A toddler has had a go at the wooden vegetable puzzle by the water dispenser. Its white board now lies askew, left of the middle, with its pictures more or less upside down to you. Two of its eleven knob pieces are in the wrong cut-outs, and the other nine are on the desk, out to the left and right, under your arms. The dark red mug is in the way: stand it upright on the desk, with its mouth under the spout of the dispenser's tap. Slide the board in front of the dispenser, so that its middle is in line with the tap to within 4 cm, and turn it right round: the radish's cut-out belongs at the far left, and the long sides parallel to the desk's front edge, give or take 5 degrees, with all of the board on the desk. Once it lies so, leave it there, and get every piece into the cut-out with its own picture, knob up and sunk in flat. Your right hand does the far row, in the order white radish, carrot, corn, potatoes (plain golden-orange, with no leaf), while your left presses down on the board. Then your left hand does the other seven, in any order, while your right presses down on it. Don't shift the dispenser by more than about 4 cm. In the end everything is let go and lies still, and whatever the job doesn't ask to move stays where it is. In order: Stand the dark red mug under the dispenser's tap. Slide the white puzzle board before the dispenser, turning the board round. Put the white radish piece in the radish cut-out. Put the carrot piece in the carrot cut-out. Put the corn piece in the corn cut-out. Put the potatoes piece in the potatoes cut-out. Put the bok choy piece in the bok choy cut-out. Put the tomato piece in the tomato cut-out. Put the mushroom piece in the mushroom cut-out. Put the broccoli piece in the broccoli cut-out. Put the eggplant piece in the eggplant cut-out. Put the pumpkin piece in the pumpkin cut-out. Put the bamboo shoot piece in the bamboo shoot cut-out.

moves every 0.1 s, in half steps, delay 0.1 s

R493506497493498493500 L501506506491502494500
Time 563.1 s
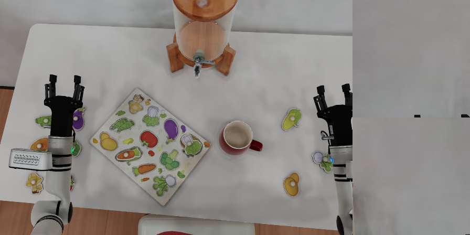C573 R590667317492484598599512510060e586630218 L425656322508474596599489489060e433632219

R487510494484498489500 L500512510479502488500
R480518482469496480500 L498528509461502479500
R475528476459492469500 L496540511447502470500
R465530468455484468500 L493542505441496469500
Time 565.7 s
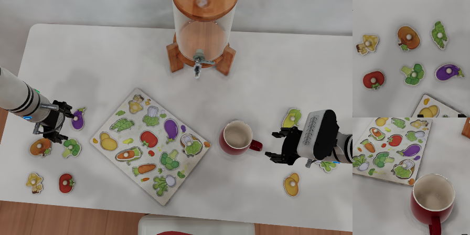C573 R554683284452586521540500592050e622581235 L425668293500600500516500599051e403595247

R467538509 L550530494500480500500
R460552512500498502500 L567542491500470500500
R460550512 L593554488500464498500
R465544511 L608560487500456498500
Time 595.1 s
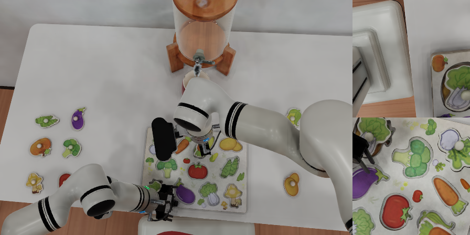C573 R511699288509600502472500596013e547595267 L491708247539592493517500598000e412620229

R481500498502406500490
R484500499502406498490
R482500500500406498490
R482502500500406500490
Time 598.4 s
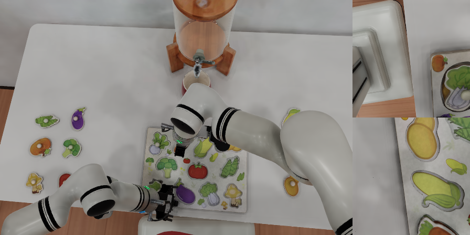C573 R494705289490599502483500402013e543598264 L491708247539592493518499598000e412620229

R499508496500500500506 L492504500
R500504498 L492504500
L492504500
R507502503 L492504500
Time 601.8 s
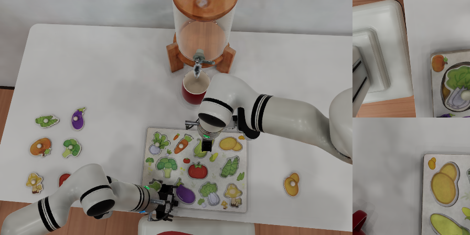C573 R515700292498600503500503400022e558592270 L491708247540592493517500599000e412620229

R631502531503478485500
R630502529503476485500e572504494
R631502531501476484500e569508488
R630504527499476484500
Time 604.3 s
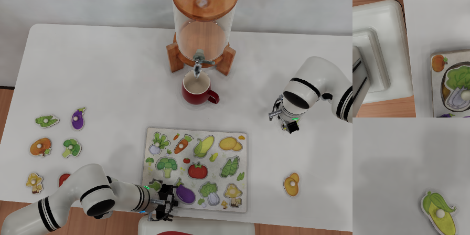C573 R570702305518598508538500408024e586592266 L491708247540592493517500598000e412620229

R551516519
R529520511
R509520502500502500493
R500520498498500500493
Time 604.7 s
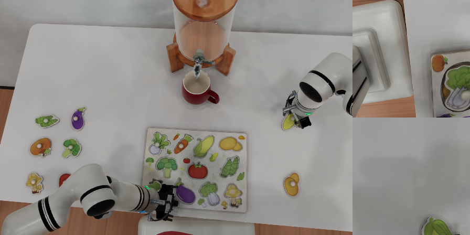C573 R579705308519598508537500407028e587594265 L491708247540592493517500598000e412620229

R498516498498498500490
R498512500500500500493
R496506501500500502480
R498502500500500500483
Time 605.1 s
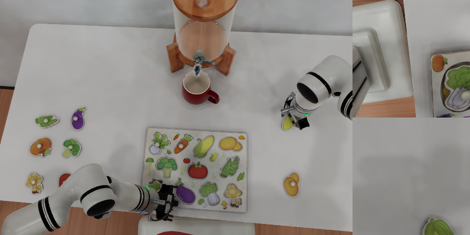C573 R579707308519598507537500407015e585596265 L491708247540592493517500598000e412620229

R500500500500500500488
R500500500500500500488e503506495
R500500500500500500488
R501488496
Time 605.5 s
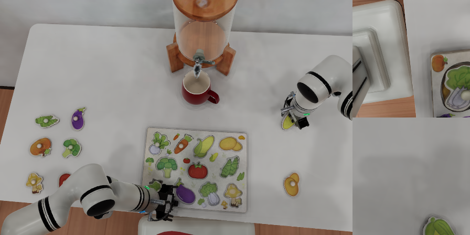C573 R579707309518598508537500407013e586596265 L491708247540592493517500598000e412620229

R500472498
R496452501502508502490
R490442502505516503490
R465458497508544509490
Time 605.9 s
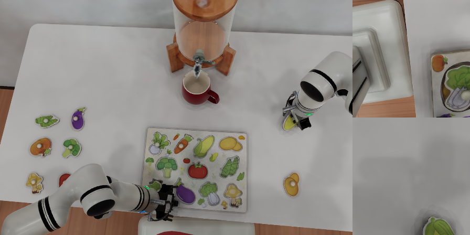C573 R578701307518598507533500405013e588593265 L491708247540592493517500598000e412620229

R445476490509574513490
R429490483507584515490
R423496481507588517490
R420498477507588515490
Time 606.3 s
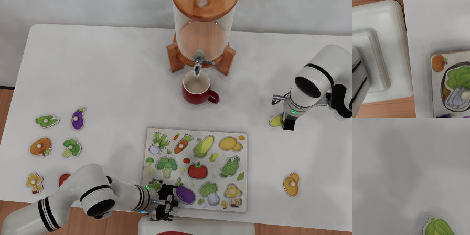C573 R567697304512599504475507403013e588591266 L491708247540592493517500598000e412620229

R422498479505590513490
R422500479501590514490
R421498481501590514490
R423498481498590513490
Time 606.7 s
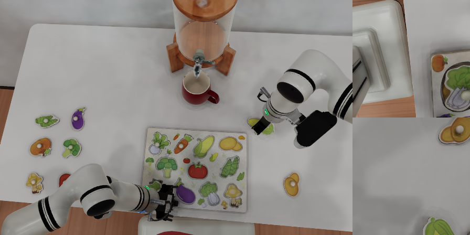C573 R551697299503600501417503444013e585595266 L491708247540592493517500598000e412620229

R423498481496588513490
R423498481494590511490
R422498479492590510490
R422498479489590508490
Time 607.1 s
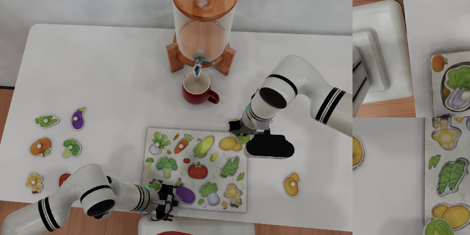C573 R535697294494600498401495513013e580598266 L491708247540592493517500598000e412620229

R425498480489592508490e472512501
R425498480487592509490e469510500
R421496483485588509490
R428510486485576507490
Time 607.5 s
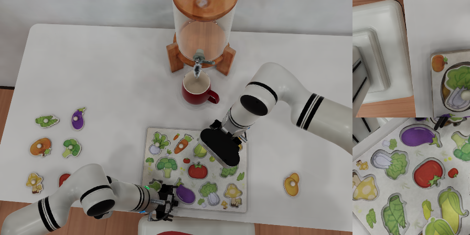C573 R520697289486599495434495575013e574601265 L491708247540592493517500598000e412620229

R440526487487566505490
R468534492492536502490
R487534498498508502490
R498520502
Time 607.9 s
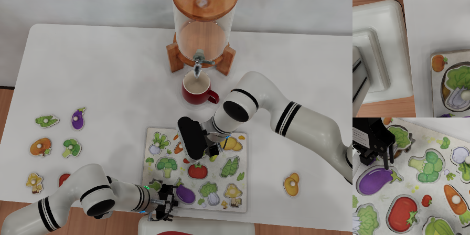C573 R510702287481598493467500594013e568606264 L491708247540592493517500598000e412620229

R498506502
R499498504
R501498506
R501498504
R501498504
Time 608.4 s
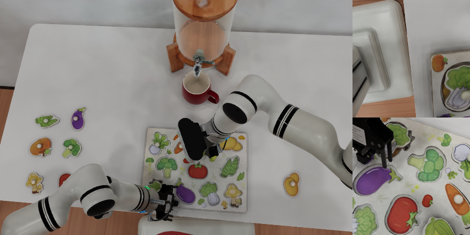C573 R510704287481598493467500594013e567607263 L491708247540592493517500598000e412620229

hold
hold
hold
hold
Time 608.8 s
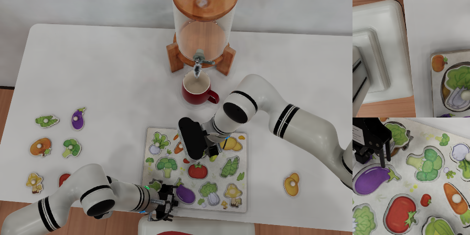C573 R510704287481598493467500595013e567607263 L491708247540592493517500598000e412620229

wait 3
R500502500 L498504500
R500506500 L496504501
R500508500 L496504499
R500510500 L494504499
R500508500500500500514 L494504499
R500506500500500500506 L494506499
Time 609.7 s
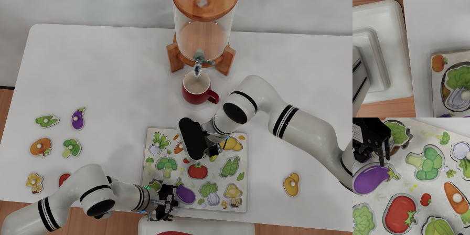C573 R511705287481598493468500595014e567607263 L491708247540592493517499598000e412620229

L494506499
R498502498 L494504499
R496500493 L494504499
R496500489e505492505 L494506499
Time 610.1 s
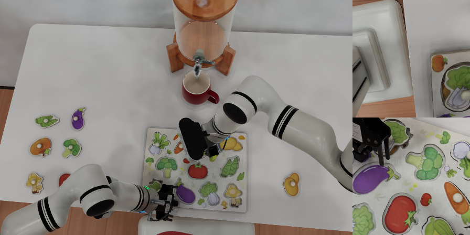C573 R511706287481598493468500595019e566607263 L491708247540591494518499598000e412620229

R494500501e495488507 L494506499
R493498518 L494504499
R504500507 L494504499
R512498489 L494506499
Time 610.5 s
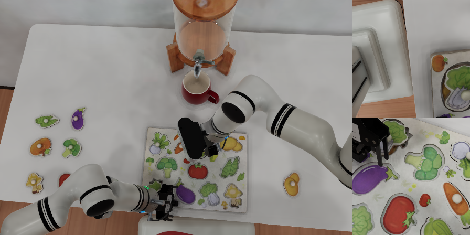C573 R510706287481598493467500595019e566606263 L491708247540591494518499598000e412620229

R508500500 L494506499
R502500518 L494506499
R495500507 L494504499
R490498490 L494504499
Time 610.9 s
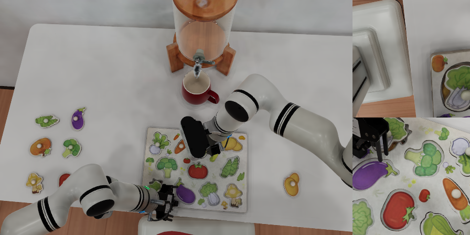C573 R512706288481598493468500595019e567606263 L491708247540591494518499598000e412620229

R493500493 L494506499
L494506499
L494506499
L494506499
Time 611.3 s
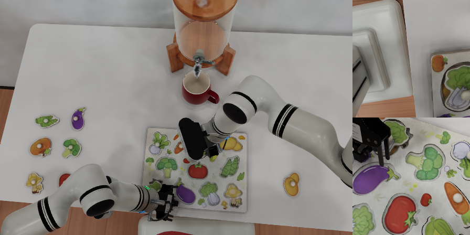C573 R510706287481598493468500595019e567606263 L491708247540591494518499598000e412620229

L494504499
L494504499
L494506499
L494506499
L494504499
L494504499
L494506499
L494506499
L494504499
R502484498 L496504499
R504468497 L496504501
R539466492505482497505 L498504500
R575472487509464496505 L500502500
R616490477511450492500
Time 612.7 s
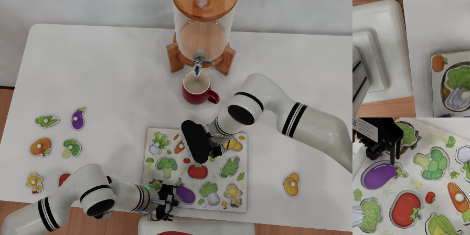C573 R514700285482598494458498591021e573604264 L491708247540592493517500598000e412620229

R633500474513444491500
R639504471512442489500
R637504471510442490500
R635504471508440490500
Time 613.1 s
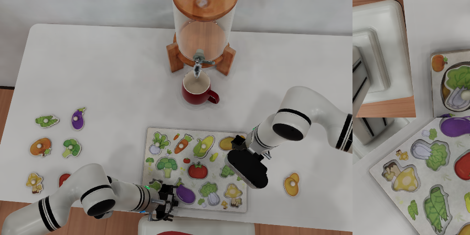C573 R540700279490599496423495563023e592599260 L491708247540592493517500598000e413620229

R637504471508442490500
R623502474506450491500
R609502476504456491500e555456467
R575500485503470495500e536468477
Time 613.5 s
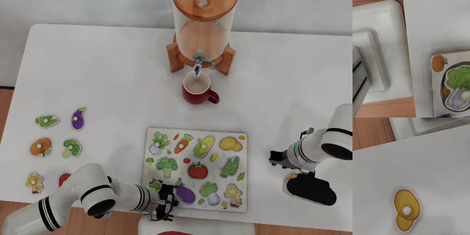C573 R565702273498600499403498524023e607592252 L491708247540592493517500598000e413620229

R549498490503482495500
R520498496502492500500
R507500496
hold
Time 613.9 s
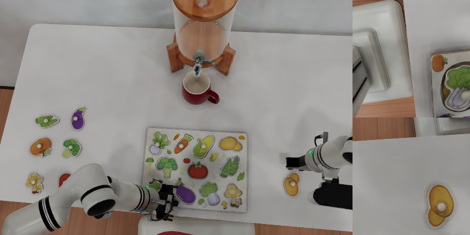C573 R574702271500600500401500512023e611589249 L491708247540592493517500598000e413620229

hold
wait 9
R498502488 L498504500
R498504478 L498504500
R494508458500500500506 L498504500
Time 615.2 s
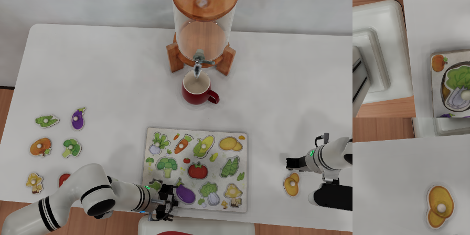C573 R574702270500600500401500513023e612589248 L491708247539592493517500598000e413620229

R493512446500500500506 L498504500
R493516454 L498504500
R494518471e504530477 L498504500
R495518487500498500494e500530482
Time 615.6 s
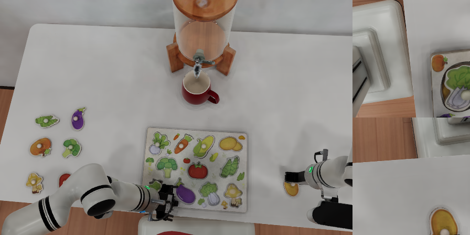C573 R573704262500600501401500513028e614591245 L491708247539592493517500598000e413620229

R496520491498500500494
R500514498500500500490
R498510498500500500493 L498504500
R497506496500500500480 L498504500
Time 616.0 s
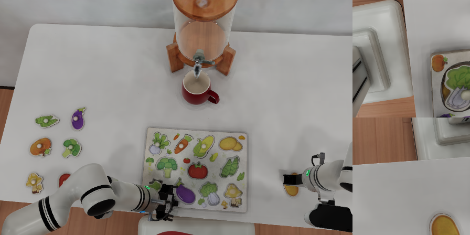C573 R573707261500600500401500513019e613595243 L491708247539592493517500598000e413620229

R498504498500500500483 L498504500
R500502500500500500489
R500502500500500500489 L498504500
R500502498500500500489
R500486498 L498504500
R500472500
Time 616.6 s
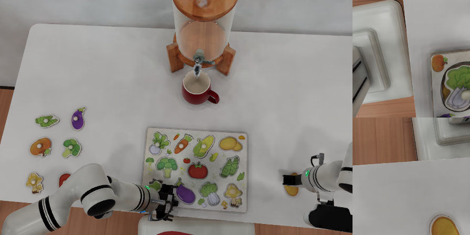C573 R573707261500600500401500513013e613595243 L491708247539592493517500598000e413620229

R486458511500514500490 L498504500
R472450522500528498490e491494516
R439468543500556500490
R413492556500582500490 L498504500
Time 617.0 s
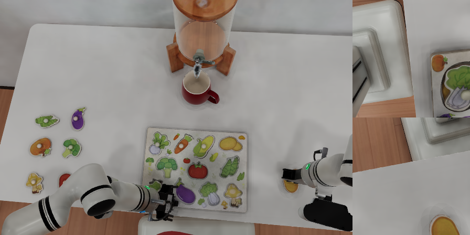C573 R569700264501600500405501531013e611594245 L491708247539592493517500598000e413620229

R396500563500588502490 L498504500
R394500562498588502490
R396500561498588502490
R394500560500588500490e393520548
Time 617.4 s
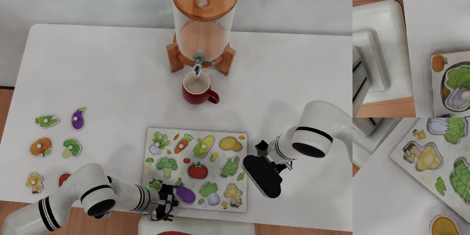C573 R550699278500600500447500585013e596604254 L491708247539592493517500598000e413620229

R407508553500578500490e398512541
R416512549500566500490
R450522526500538500490 L498504500
R475528507500510500490
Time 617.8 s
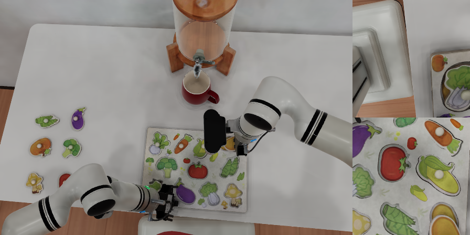C573 R533701289500600500500500600013e578607261 L491708247539592493517500598000e413620229

R494520499 L498504500
R496506501 L498504500
L498504500
hold
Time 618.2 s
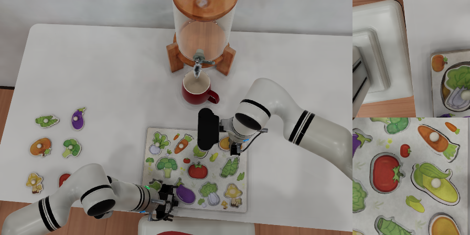C573 R532704289500600500503500600013e574608261 L491708247540592493517500598000e413620229

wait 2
L498504500
hold
L498504500
hold
L498504500
L498504500
L498504500
R500502500 L498504500
R502506500500498500490 L496504499
R502508500 L496504499
R500508500 L494504499
R500508498500500500514 L494506499
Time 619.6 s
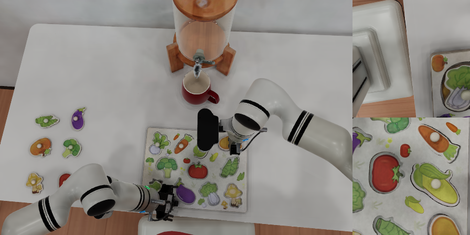C573 R531705290500600500502500600013e573609261 L491708247540592493517500598000e413620229

R500506498500500500506 L492506500
L494506499
R502500500 L494506499
R499500494 L494506499
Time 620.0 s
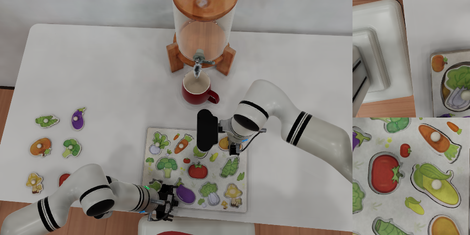C573 R531706289500600501502499600019e573609261 L491708247540591493518499598000e412620229

R494500489 L494506499
R496500501 L494506499
R499502515 L494506499
R507500505 L494506499
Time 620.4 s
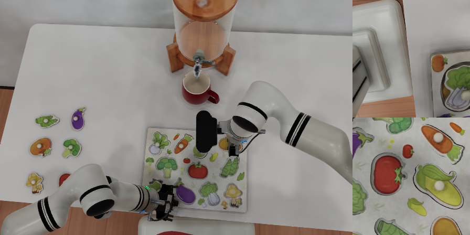C573 R531706289501600500501500600018e573609260 L491708247540591493518499598000e412620229

R511498484 L494506499
R511500496 L492506500
R509500515 L492506500
R500500508 L494506499
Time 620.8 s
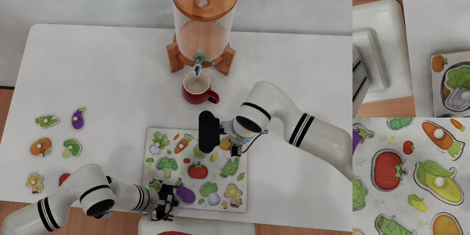C573 R532706289501600500501500600018e574609260 L491708247540591493518499598000e412620229

R489500496 L494506499
R491500494e501492506 L492506500
R495498497e503492505 L492506500
R498496502 L494506499
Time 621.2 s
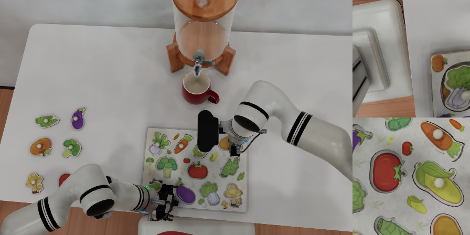C573 R532706289501600500502500600018e573608261 L491708247540591494518499598000e412620229

L494506499
L492506500
L492506500
L494506499
L492506500
L492506500
L494506499
L494506499
L492506500
L492506500
R500484500500504502500 L494492499498498502514
R498466500500506502500 L492480500498498502509
R491466504499536504500 L495464507502502512518
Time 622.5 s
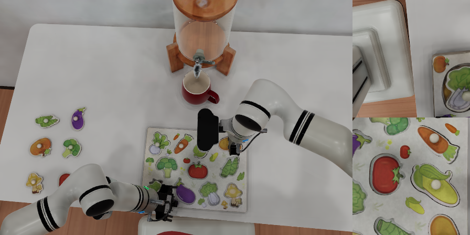C573 R531704289500600501504499600018e574608261 L490707246539592493517501599006e413620230

R483472505500568508500 L505450515506502519511
R475486507498584511500 L518464527509504535510
R474498505494592511500 L517484533510504551500
R470504504493596514494 L524490528510508541500
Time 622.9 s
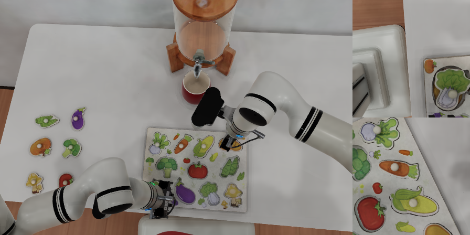C573 R527699291493600502555502584018e576608261 L487701250517599496514502599021e422620239

R470504504491596514494 L523494514507508525500
R470504504487596515494 L513498504502504512500
R470504502485596515500 L512496500
R470506502482594514500e494510491 L508498498e500486518
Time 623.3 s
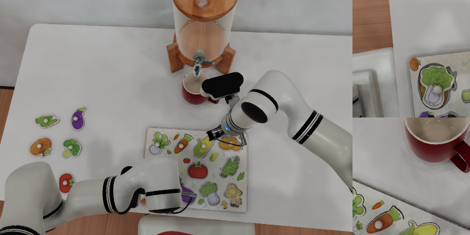C573 R520698293484599503596515523011e574613257 L489701253499600500517500599022e438621248

R470506502480594514500e493508495 L508498498e498482521
R469502506480594514500 L504496501
R467502507479594516500 L504498501
R468504502474592515500 L504498497
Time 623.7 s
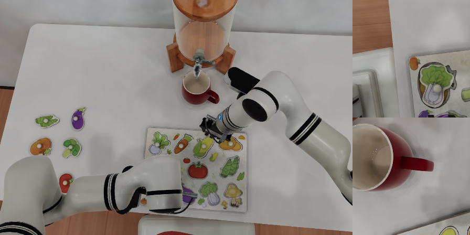C573 R514698295475597504584523450010e572616255 L490701253499600500517500598022e438619250

R468504502473592516500
R468504502471590516500e493506495 Le498484519
R468504502469590516500e497502496 Le498482521
R475514507472578514490 L499500504
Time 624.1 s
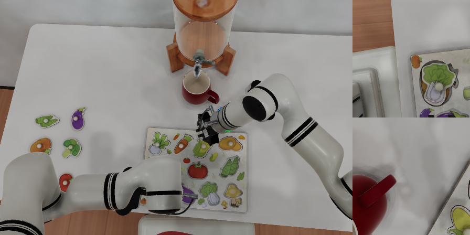C573 R508699296467594504526513404010e569619252 L490701253500600499517501599022e438618252

R474528505476566513490
R485538497485536507500
R493540495495510503500e496498503
R497524496e505494507 Le499486515
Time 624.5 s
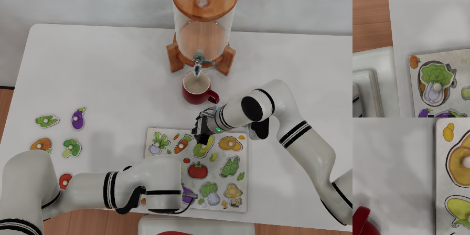C573 R504704297462592505488500401000e566620251 L490701253500600499518500598022e438617253

R500506502 Le500488512
hold
hold
hold
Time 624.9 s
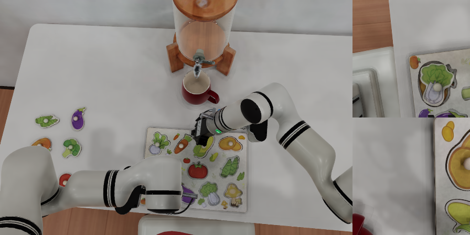C573 R504706297461592505487500401000e567619252 L490701253500600499518501598022e438616254

hold
R500502500 L490502502
R500504500 L478504502
R500504500 L458510504500500500507
R500504498 L444514507500500500507
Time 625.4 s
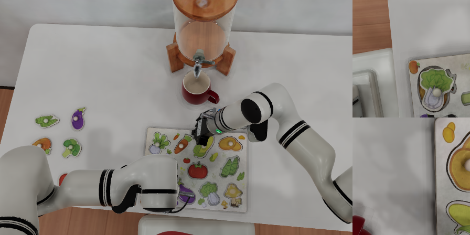C573 R504707297462592505486500401000e567619252 L487701254500600500518500598024e435616254

R498504498e508490511 L453518509
R498504498e511488512 L471518506
R503502504 L488518500500498500494
R503502504 L494518501500498500494
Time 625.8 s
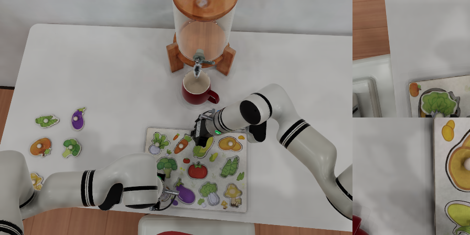C573 R503707297461592505487500401000e568618253 L480705255500600500517500598028e428615252

L502514500500500500489
R502504502 L504510497500500500492
R502504502 L504504497500502500480
R502504502e508490511 L502502498500500500483
